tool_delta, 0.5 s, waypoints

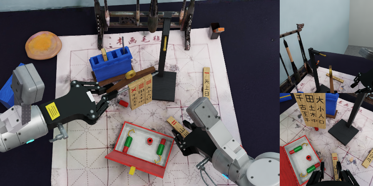R 99 718 232, -46 65 60, 78 -3 63, 27. L -57 565 260, 84 23 49, 50 1 -87, 8. Camera 808, 0 91 41, 100 0 0

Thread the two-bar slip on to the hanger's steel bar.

R472518508506466496501 L500500500500500500492
